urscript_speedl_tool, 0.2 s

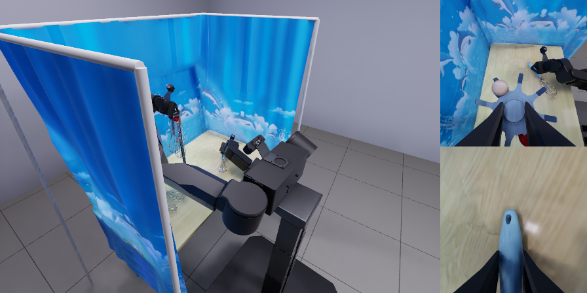R 29 846 1158, -26 77 58, 91 39 -11, 26. L -224 465 992, 42 62 66, 85 0 -53, 25. Base. Camera 871, 0 56 83, 100 0 0

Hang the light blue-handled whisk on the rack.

speedl(in_tool([-0.002, 0.001, 0.001, 0.00, 0.00, 0.00]), a=5) # right
rq_move(255) # right
speedl(in_tool([0.000, 0.000, 0.000, 0.00, 0.00, 0.00]), a=5) # left
rq_move(204) # left
set_base([0.000, 0.000, 0.00])
